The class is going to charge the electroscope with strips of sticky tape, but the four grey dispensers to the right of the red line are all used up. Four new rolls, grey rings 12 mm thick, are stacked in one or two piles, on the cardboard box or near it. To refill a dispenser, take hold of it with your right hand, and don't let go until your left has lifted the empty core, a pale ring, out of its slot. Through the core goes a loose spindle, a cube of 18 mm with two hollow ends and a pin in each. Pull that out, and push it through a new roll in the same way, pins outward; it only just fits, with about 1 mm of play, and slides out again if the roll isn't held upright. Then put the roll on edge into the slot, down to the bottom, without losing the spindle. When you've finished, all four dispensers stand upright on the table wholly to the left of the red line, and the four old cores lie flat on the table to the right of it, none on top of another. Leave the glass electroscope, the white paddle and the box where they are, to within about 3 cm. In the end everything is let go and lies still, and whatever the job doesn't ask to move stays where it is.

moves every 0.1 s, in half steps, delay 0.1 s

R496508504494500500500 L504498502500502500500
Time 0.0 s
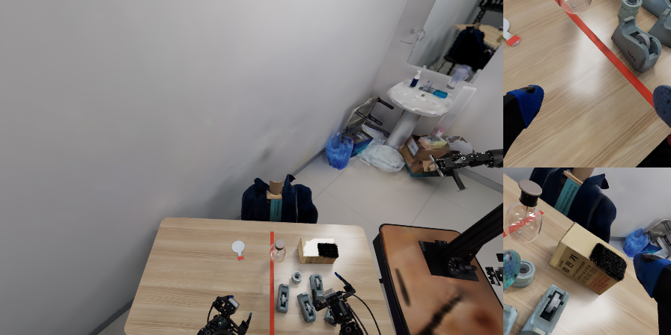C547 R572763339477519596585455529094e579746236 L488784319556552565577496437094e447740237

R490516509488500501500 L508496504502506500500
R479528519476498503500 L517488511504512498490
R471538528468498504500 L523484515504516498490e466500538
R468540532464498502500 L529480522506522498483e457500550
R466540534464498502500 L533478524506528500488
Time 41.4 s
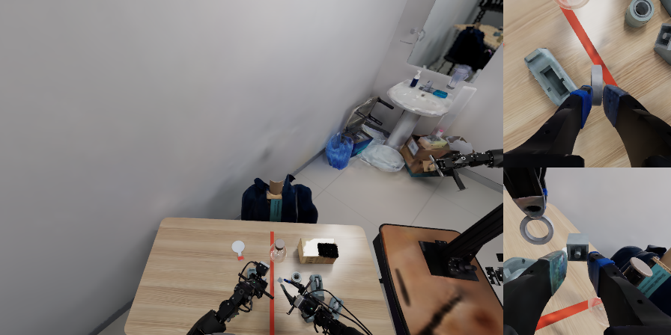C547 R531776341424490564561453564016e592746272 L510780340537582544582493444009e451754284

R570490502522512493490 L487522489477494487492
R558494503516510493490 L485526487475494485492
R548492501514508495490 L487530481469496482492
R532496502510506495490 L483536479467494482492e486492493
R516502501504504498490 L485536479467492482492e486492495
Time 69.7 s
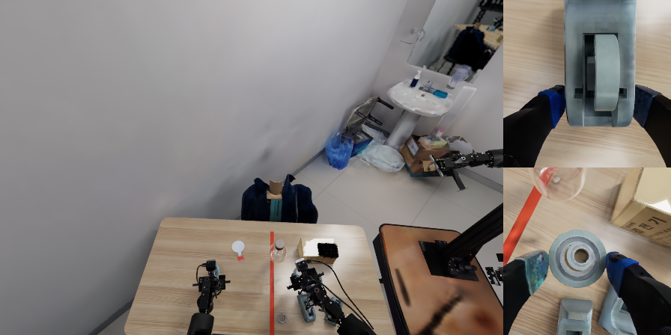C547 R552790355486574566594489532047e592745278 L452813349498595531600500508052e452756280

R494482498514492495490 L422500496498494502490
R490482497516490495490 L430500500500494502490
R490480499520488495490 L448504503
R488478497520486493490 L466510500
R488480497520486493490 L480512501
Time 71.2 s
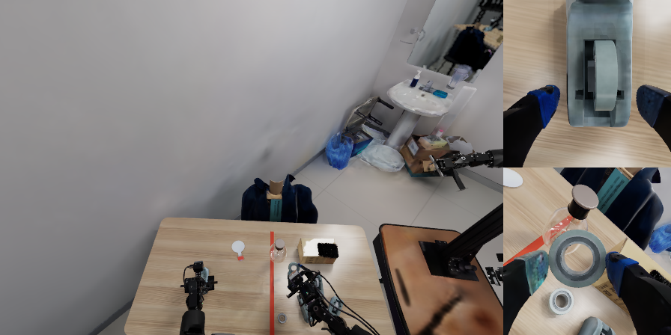C547 R543774354470536588577455545047e596742271 L437816349497595531600500510066e448753282

R486492493520488493490 L502446498506508498500
R487500491516490493490 L498432492506508498500
R490502493512492495490 L496440492504508498500
R485504491514490495490 L515450489508516496500
R481504489518488493490 L535454484514524493500
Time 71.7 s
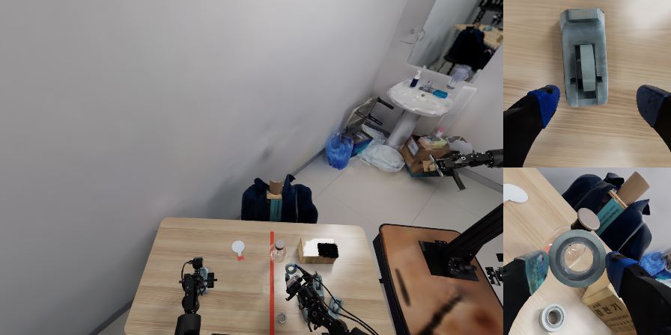C547 R540772352463524590570444544047e596742270 L440803350503593536600496503066e445751278

R477506485518488493490 L553462479518530491493
R475506485518488495490 L559472477518530491493
R485504491512492497490 L537490480508518494500
R488506493512492495490 L539488482508520494500
R481502491518490495490e485516489 L553480483515526489500
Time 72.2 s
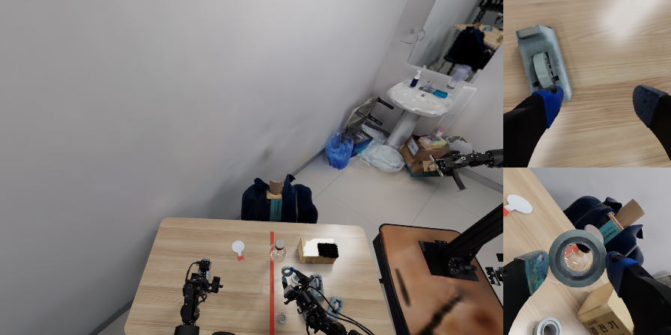C547 R535772349455513589564435542047e594744269 L451795347518587546598490480060e443751270

R486504493510492497490e485516487 L541486486512520491500
R488506493510494497490 L539490482510518493492
R481502489518490495490 L555480481514526491492
R486504493512492497490 L541484484510520491495
R485506491510492495490 L541488484510518491500
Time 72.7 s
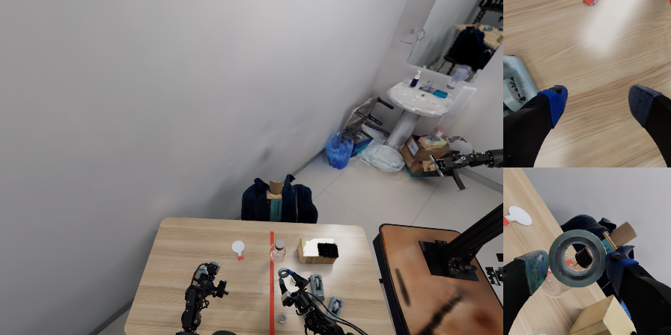C547 R531772347449503586558428537047e592747267 L463789345534579552591488459053e443750265

R481502489518490493490 L553480483515524489500
R486502493512492497490e485514491 L543486486510520491500
R486504493512492497490e481516489 L543488484510520493492
R483502491516490495490 L557480483516526491492
R488506493510494495490 L545488486510520491500e484484495
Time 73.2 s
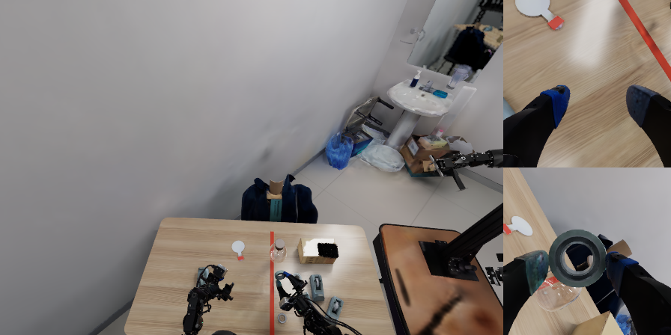C547 R527772345442495581552421533047e589749267 L474784343549569553581488442047e443750262

R486502493512494495490 L543490484508520492500e478480499
R479500489518490495490 L551484481514528493500
R484504493512492497490e479514491 L539488484510520495500
R486502495512492497490e477516489 L543486486510520493492e482484507
R484502493516490495490 L557480483515526489492e479482513
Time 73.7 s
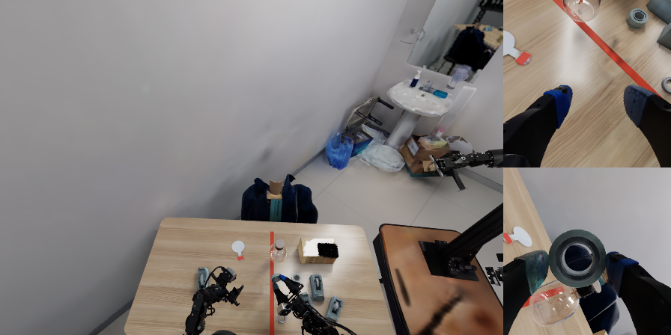C547 R523772342436488576547416527047e586752266 L486779340563559550568489427043e441748262

R488506493510492495490 L539490484510522495500
R490502495512494495490 L537486488510520495500
R486498493516492497490e478514495 L543480490514522493500
R484500495512492497490e475516491 L543482490512520493500e485486523
R492502500508498498490 L538484492510516493493e479480525
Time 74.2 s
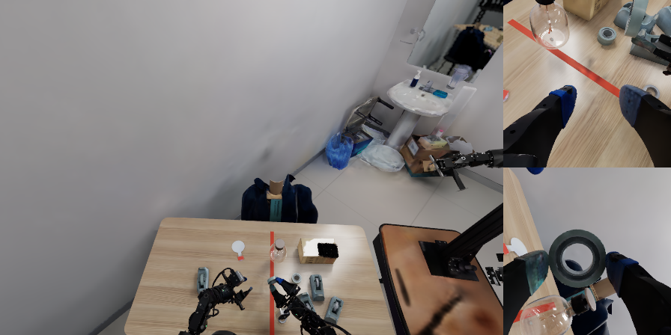C547 R519773340430482569542411520047e582754266 L497775337576548543553493415037e439746265

R494504496506496498490 L528490492508516498493
R494502496506496498490 L524490495508514498495
R496500498 L520490495508512498500
R496500500504498500490e481510489 L516494497506508498500e485482521
R496498500e477510487 L514496497502506498500e479476523
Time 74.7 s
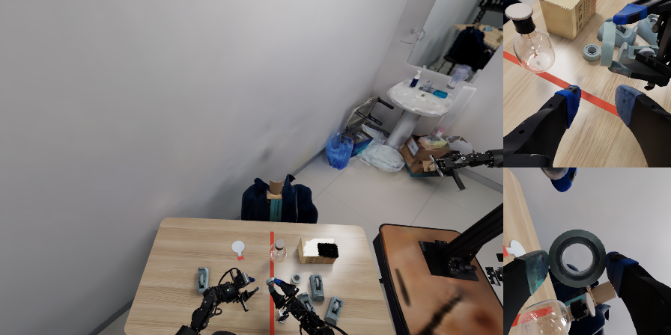C547 R517773339428480566540410517047e580755265 L504772336583542538542498409030e437745269

R500502502502500500490 L508502496502506502500
R498504498 L508496500504506500500
R498502500 L510498497504506498500e491486517
R496500500504498500490 L510498497504506498500e487482521
Re486506493
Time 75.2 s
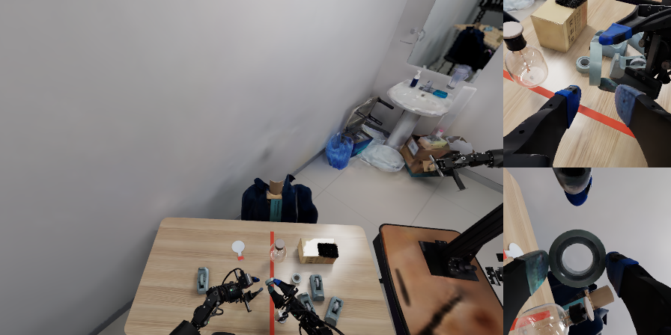C547 R517773338427479565540410516047e577757264 L508770334586538534537500407030e435742272

Re487506491 L496502504
R502498504 L496502502
L496504500
L496504500
L496504500
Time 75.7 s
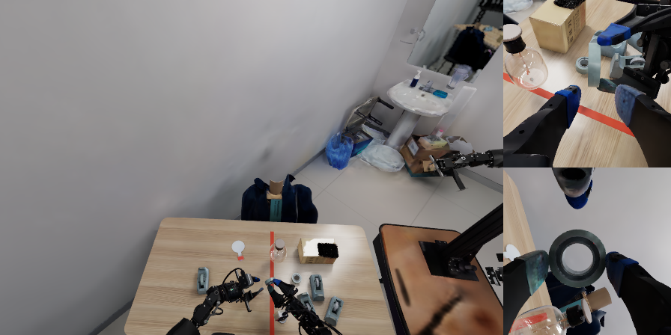C547 R517773339427478564540409514047e576757263 L508770335586538534536501407030e434741274

L498504500
hold
hold
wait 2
L506502504
L512506505
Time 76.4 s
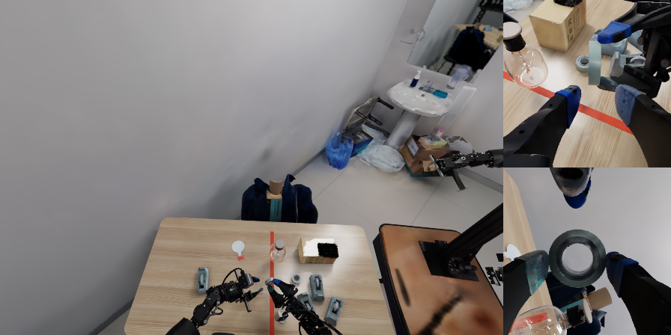C547 R517773339426478564539409515047e576757263 L508771335586539534536501407030e434741274

L516508507
L520506507e503502520
L518504507e501496522
L510500505
L506500508
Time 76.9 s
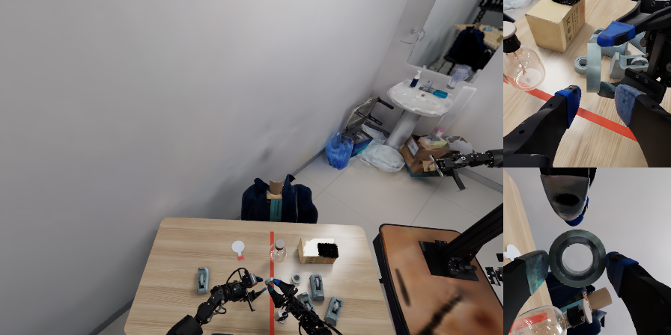C547 R517773339426478564539409515047e576757263 L511773336586539533536501407030e435742277

L512502505
L512504503
L512502503e501496516
L512502503e499494516
L508500502500502500471
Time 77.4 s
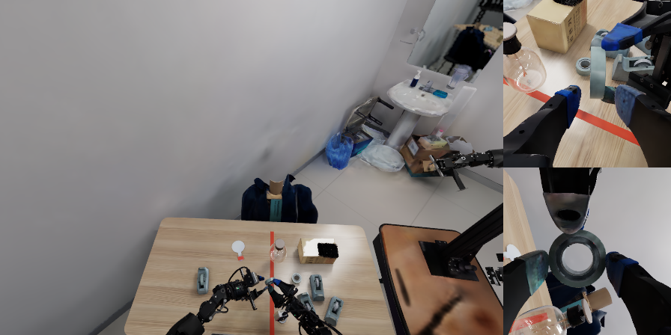C547 R517773339426478564539409515047e576757263 L513774337586539534536501407030e436742279

L500498504500500500471
L500498500500500500484
L502498500500500500490
L500498500500500500490
L500498500500500500490
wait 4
R500500500500500500515
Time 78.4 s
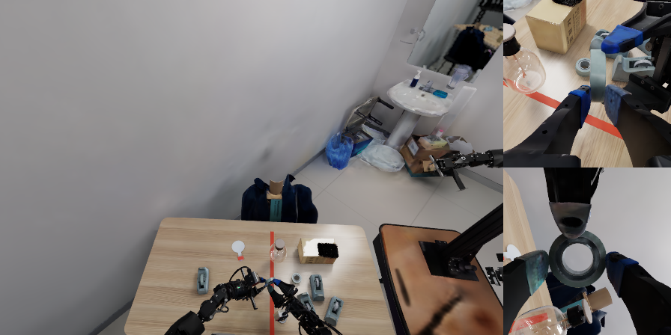C547 R517773339426478564539409515047e576757263 L514774337585540534536501407012e436742280

R502502500500500500515
R502502500500500500513
hold
hold
hold
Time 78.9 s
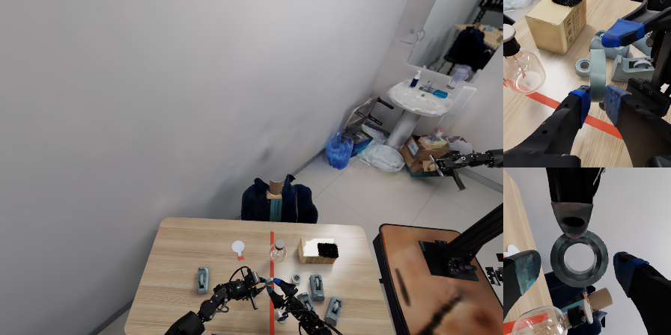C547 R517773338426479564539409515060e576757263 L514773337586539534536501407012e436742280

hold
R504500492
R505498484
R512500469496502502500
R522500463492506502500
R532504468480510509500e503490444 L496504498
R537504480475516513500e497490444 L494508496498498502490e490486505
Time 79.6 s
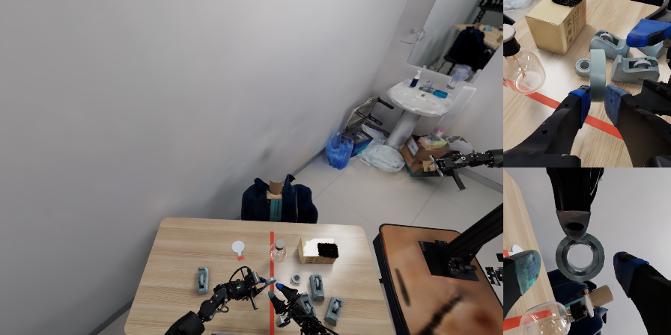C547 R519773333428479566541410517060e578756258 L514773337586539534536501407012e435742280

R539506488471520516500 L483520491496496504490e486482499
R535506488467518518500 L475526487496496506490
R538506490467518518500 L467532484496494508490
R538506490467518516500 L461544476493494510490
R537508488467518516500 L458548472491492511490
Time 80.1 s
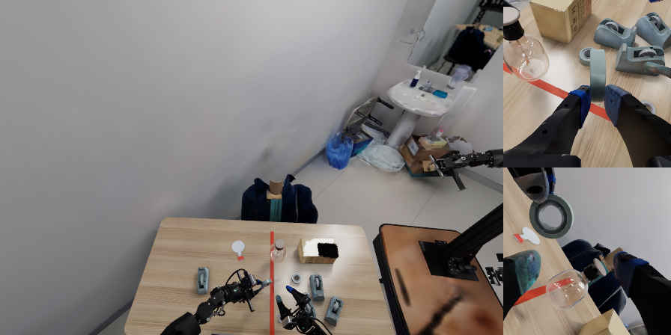C547 R529774331442489581557424531060e579752247 L509778336583543536540501408012e433738279

R537506488469518516500 L459550474491492513490
R537506488467518516500 L456552472491492513490
R535506488467518518500 L456550472493492510490
R535506488469518518500e500478466 L454550472493492510490
R535506488469518516500 L454550472491492513490
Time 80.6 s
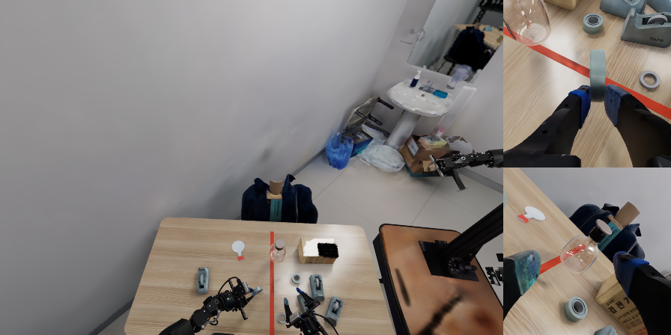C547 R538776329457505590573444538060e581747239 L499787331576551540546501411012e430735275

R539514488467520516500 L456550472491492513490
R535520486467518518500 L456548470491492513490
R537540484467518516500 L456550470491492511490
R539552482469518516500 L456548470493492510490
R539562480469518516505 L456548472493492512490
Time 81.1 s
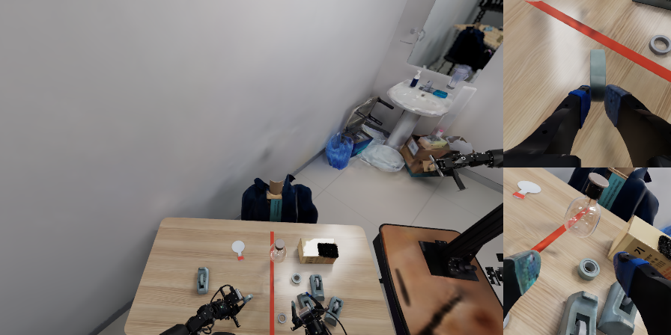C547 R548781326470524592587467537060e581743234 L489798326568560542552501415012e428732272

R541566478467518516505 L456548470491492513490
R539564480467518516505 L458546472493492510490
R535556482473516514500 L463542474492494508490
R525540487480510509500 L473532479494496506490
R519534489482508507500 L481522485494498504490
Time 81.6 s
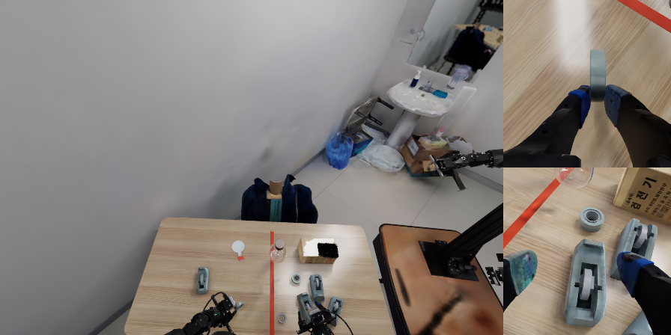C547 R557796322479543588595487530067e581743233 L479807321560567543557501418012e428732270

R518530491484508507500 L487518487496498504490
R516526493486508507500 L489516487
R512520495490506507500 L491514486496498502490
R510516497492504504500 L491512488
R508514498492502504500 L495510490
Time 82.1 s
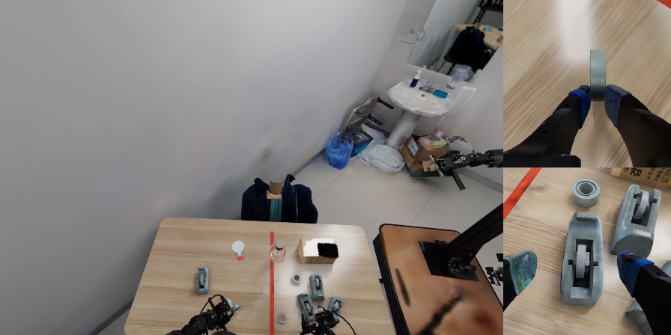C547 R561802320481552583597495525067e580743233 L476810320558570543558502419012e428732270

R506512498494502504500 L495510490498498502490
R508512496494504502500 L495510490
R508514496492504502500 L497510490
R506512498492504504500 L497510490
R502506500 L502508492
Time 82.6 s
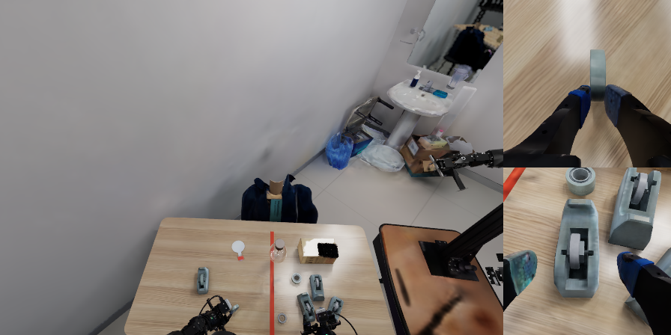C547 R563805319483556581598499522067e580743234 L474811319556570543559502419012e428732270

L502506492
L504504492
L502504492
L502504492
L502504496
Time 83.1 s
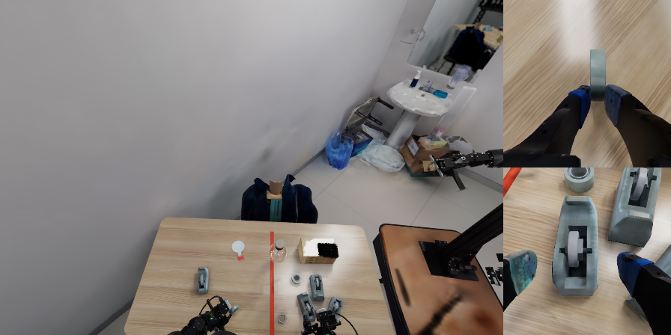C547 R563806319483557581598500521067e580744234 L474812319556570543559502419012e428732270

hold
hold
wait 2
R500510496 L500502500
R497520490 L500504500
R497534488 L500508500
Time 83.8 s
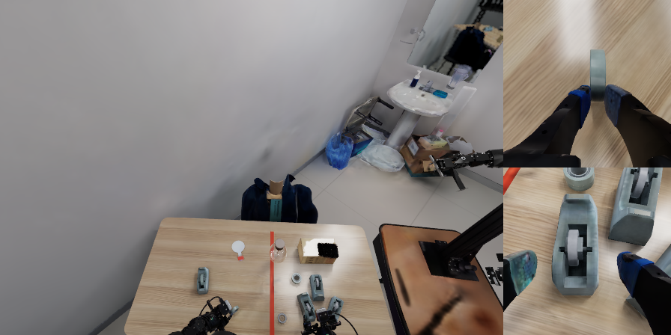C547 R564807318483557580598500521067e580744234 L474812318556571543559502419012e428732270

R495540490 L500510500
R498530496 L502508502
R498524500 L502506504
R496522502 L500504504
R496522500 L500504504
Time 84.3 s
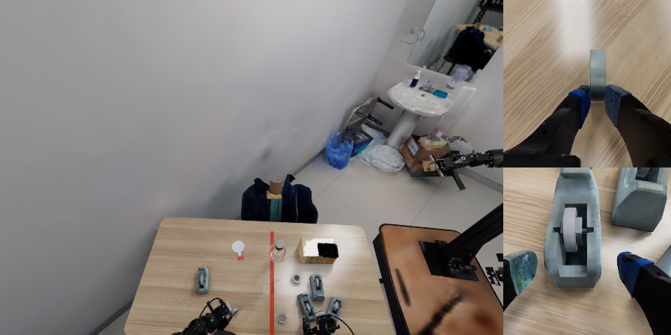C547 R564814317483557580598501520067e578747236 L474815318556571542559501419012e429734269

R496518500 L500504504
R498514500 L502502504
R498514498 L500502506
R498514500 L500502506
R496516500 L500502504
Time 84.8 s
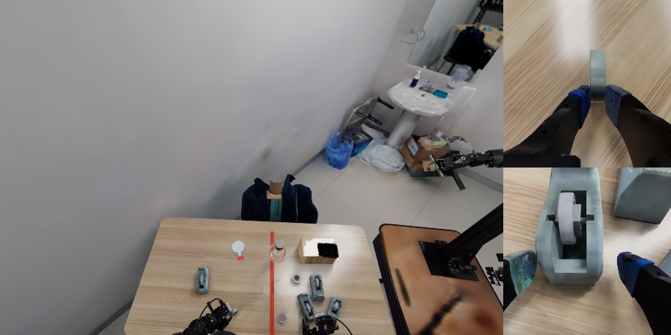C547 R564818317483557580598501520067e577749238 L474816318557571542559501419012e430735269

R496510500502498500460 L500502502500500502517
R496504500502498500460 L500502502500500502517
R500500500502500498460 L500500502500500500514
R502500500500500498460 L500498506
R502500500500500498460 L500498506
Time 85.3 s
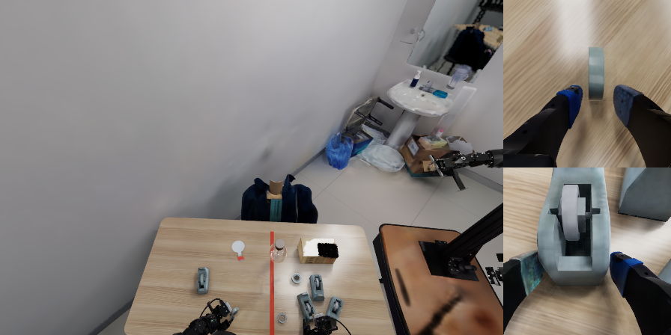C547 R563820317482557580598501521053e576750239 L474816317556571542559501419027e430735269

R502500500502500498460 L500498504
hold
hold
hold
hold
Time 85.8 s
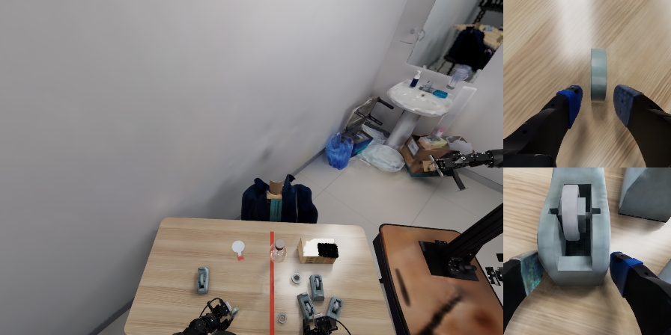C547 R563820317482556581598501521053e576750239 L474816318556571542559501419028e430735270

hold
R502492500 L496492498
R502482500 L494484496
R488466507 L486466493498498502500
R477454515 L475454489496496504500
R454454533504496504490 L470450498494488506500
R440458545506494504490 L470456504490482507500
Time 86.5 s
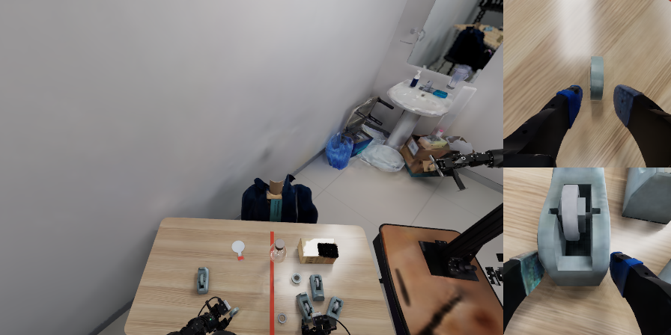C547 R561816317484560579598500520053e576749237 L473809318556571543562500421028e427729270

R448468541508494504490 L478470503492488504500
R440474543508494506490 L480474507490488507500
R436484546506496504490 L479474513488482507500
R425482554508494506490 L481468519490480507500
R446484539506496506490 L487480511494488506500
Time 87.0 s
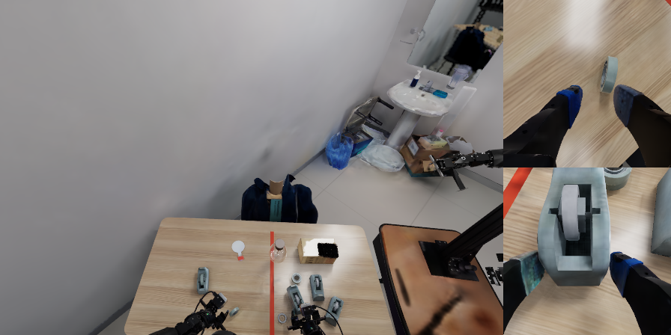C547 R549814325482560578597499524053e572753241 L469801320547577544573495432028e424720271

R452484539506496504490 L491486517492488504500
R444488541506496502490 L491488525490482505500
R425484550506494504490 L492480538492480506500
R446482537506496506490 L497484526496488504500
R448482535508498506490 L502490534496488502500
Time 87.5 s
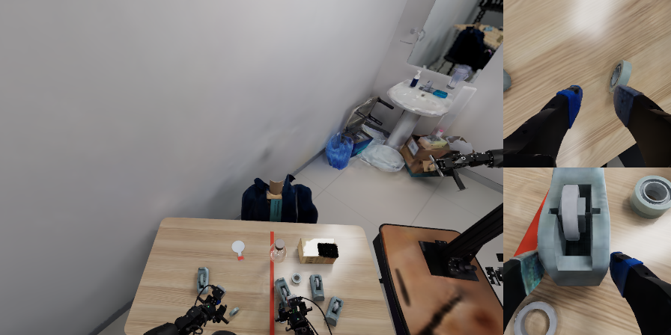C547 R536814332479560577597500526053e565758248 L466798324537582543582493443028e424718272

R438488535506498502490 L504500540490482503500
R418488539504496504490 L509496556492476502500
R440482531506496506490 L508494540498484500500
R446484529506498504490 L510494542498486500500
R437490527506500502490e476508539 L504502544492482504500
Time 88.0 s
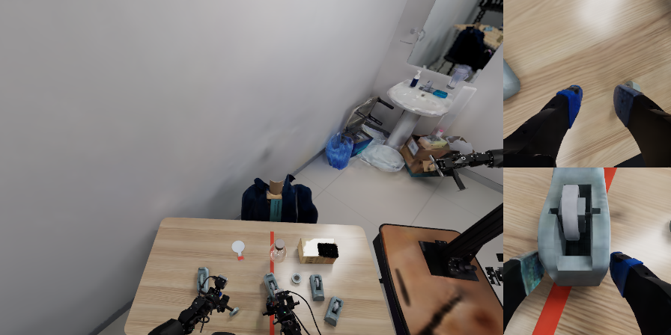C547 R524814338479560578596500526053e557761254 L467798331529587541589492455028e426725273

R416490531506498506490e469508548 L511498555492478502500
R433484526508494506490 L510494543498484500500
R439482527508498504490 L511496547496482500500
R433488528506500504490 L507502552490476505500
R429488526506498506490e470498546 L511498553492480502500
